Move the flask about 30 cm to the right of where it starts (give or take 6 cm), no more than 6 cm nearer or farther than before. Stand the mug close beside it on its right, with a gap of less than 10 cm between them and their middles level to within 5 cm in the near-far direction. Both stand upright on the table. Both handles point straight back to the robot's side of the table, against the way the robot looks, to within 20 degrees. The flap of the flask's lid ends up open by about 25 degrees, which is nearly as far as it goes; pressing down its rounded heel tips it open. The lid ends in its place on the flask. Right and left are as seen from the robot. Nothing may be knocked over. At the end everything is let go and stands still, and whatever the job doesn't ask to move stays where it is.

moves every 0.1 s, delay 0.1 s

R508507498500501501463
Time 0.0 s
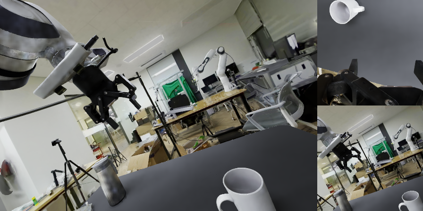C499 R478499333527595513405524519087e409397225

R516514496500501502463
R527523493499502504466
R534530492499503505477
R538533491499503506488
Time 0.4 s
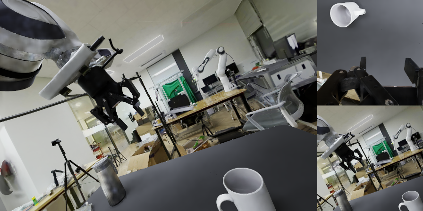C499 R481503331525596512405523521058e411397227

R531524496500502505500
R532523498500502505500
R533523498500502505500
R537526497500503506500
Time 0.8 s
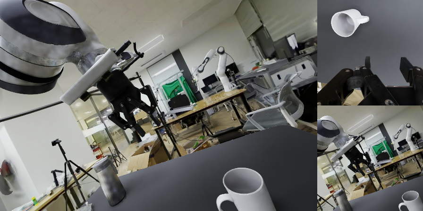C499 R490512328520597510405518525050e416397233

R533523498500502505500
R535524498499502505500
R537526498499502505500
R540529497499503506500
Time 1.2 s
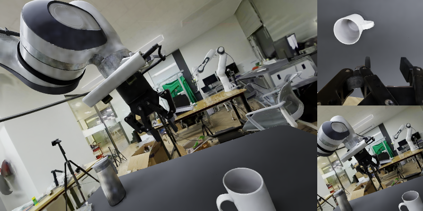C499 R498519325515598509405512528050e421399240

R535524498499502505500
R537526497499502505500
R538527497499503505500
R540529496499503506500
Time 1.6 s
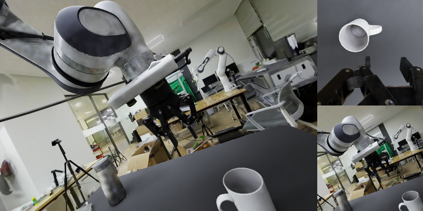C499 R507527323510599507405507532050e427402248

R534524497499502505500
R535526497499502505500
R535527496498503506500
R537530495498503507500
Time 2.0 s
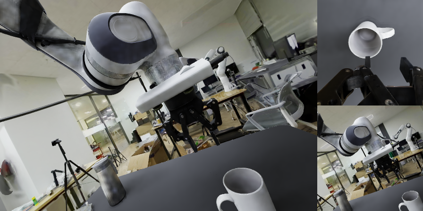C499 R516535320506600506407504535050e434406255

R531525496498502507500
R530527497498502506500
R526526499499502506500
R523525501499502506500
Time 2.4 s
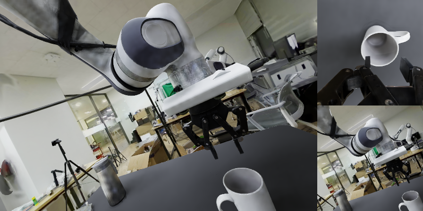C499 R525543317502600503408500539050e442411261

R520523501500501506500
R518519502500501505500
R513513503500500504500
R510511503501500504500
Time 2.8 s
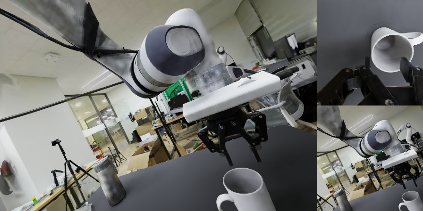C499 R530550316498600501409498542050e447416265

R507509504501499503500
R507508504502499503500
R506508503502499503500
R507508503502499503500
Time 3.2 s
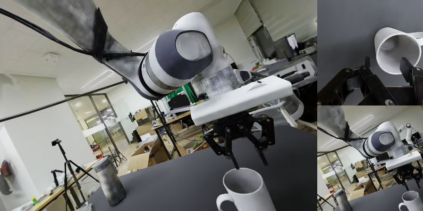C499 R532552316497600501409497542050e450419267

R507509502501499503500
R506507502
R504504503
R502502504
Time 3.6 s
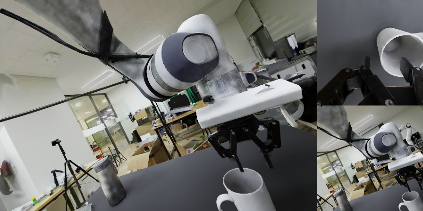C499 R534555315497600500409497542050e451421268

R501500504502499502500
R501500503502499502500
R501500503502499502500
R501500503502499502500
R501500503502499502500
R501500503
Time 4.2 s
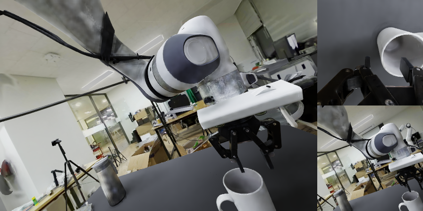C499 R534555316497600501409497542050e452421268

R501500502
hold
hold
hold
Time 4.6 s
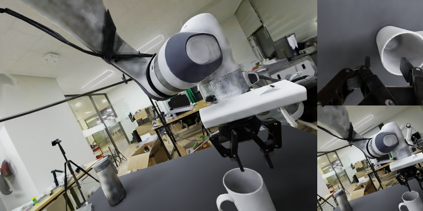C499 R534555316496600502409495541050e453421268

hold
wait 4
R499510498
R498520497
R499529498
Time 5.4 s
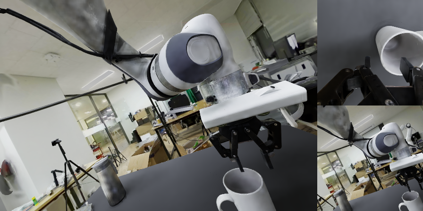C499 R534556316495600502409494541050e453422268

R500534498
R503530500
R504524501
R505514502501500498460
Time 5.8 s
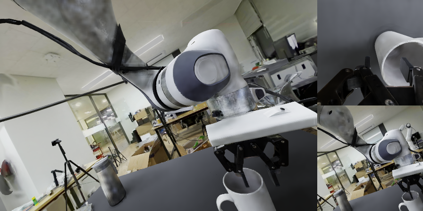C499 R532565315493600501409493541050e456425270

R506506502501500498460
R506501502501500498460
R505500502501500498464
R504500502501500498474
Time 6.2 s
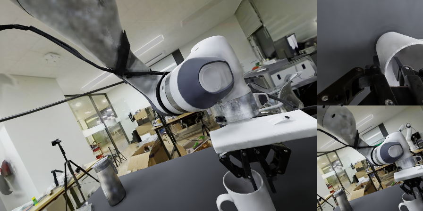C499 R532567315493600501409493541021e457427271

R503500501501500498484
R503501501501500498493
R503500501501500498493
R503500501501500498493
R503500501
R503500501
R503500501
R503500501
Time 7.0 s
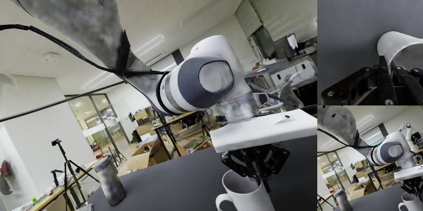C499 R533567315493600501409494541007e457427271

R502494501
R501487500
R499476500
R499464499
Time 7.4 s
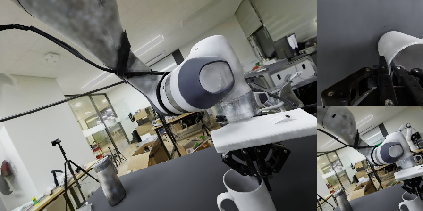C499 R534567316495600502409495541007e457427271

R498459499
R496459497
R494468493
R493477491
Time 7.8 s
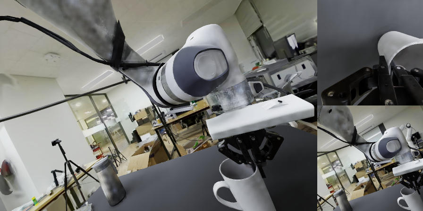C499 R535560318496600504409495541007e455425269

R492484490497500501493
R492488489497500501493
R492488490497500501493
R493488491497500501493
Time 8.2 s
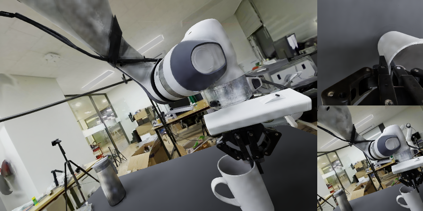C499 R535559318496600505409494541007e455423268

R494487491497500501493
R494487492
R494487492
R494487491
R494487491
R494487491
R494487491
R494487491
R494487493
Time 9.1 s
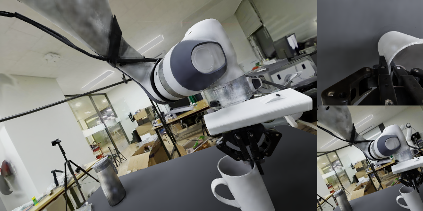C499 R535558317496600504409494541007e454423268

R495490496
R496494498
R497498500
R498500500
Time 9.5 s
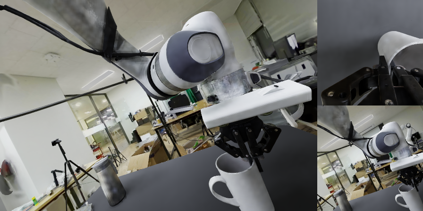C499 R534555315495600503409494541007e453421267

R498501500
hold
hold
hold
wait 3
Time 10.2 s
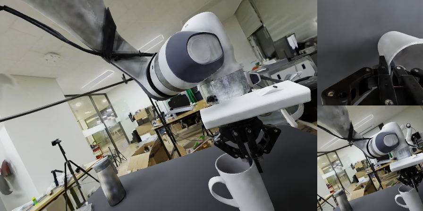C499 R534555315495600502409494541007e453421267

hold
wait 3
R496500509500497500493
R491501518500495500493
R484501531500488500493
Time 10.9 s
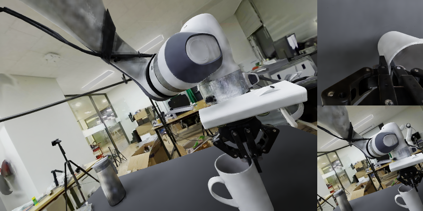C499 R533555316495600502409495541007e452421268

R480501541501482500493
R484501536501484500493
R486501538501482500493
R487503538501479500493
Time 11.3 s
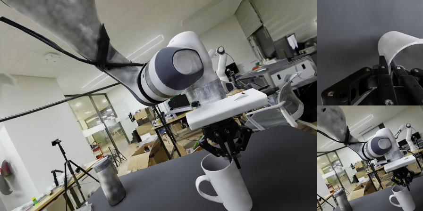C499 R526555325496600500404496528007e450421270

R491504534501481500493
R490505538501480500493
R488507542501478501493
R491508537501481501493
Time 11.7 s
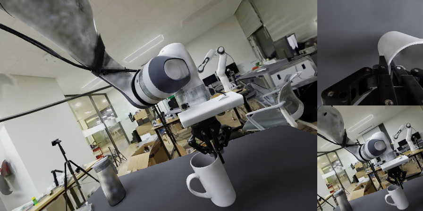C499 R521554334496600500401496510007e449422272

R489508541501480501493
R488508543500478501493
R491508538500481501493
R489508542501480501493
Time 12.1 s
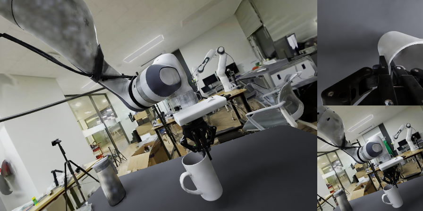C499 R516554345496600499400496491007e448424275

R488509544501478501493
R491509539501481501493
R489509542501480501493
R487509545501478501493
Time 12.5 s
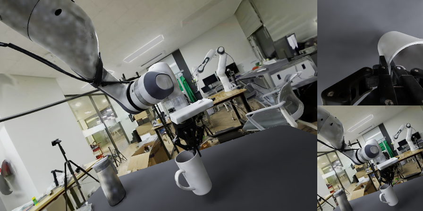C499 R511554355497600498404496473007e448427279

R490509540501480502493
R488509543501479502493
R487510545501478502493
R490510540501481502493
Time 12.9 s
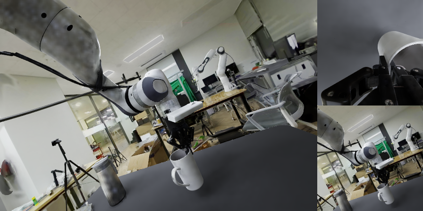C499 R506555365497600497411496455007e448431282

R488514542501480502493
R488517541501480502493
R490518538501482502493
R493523532501486502493
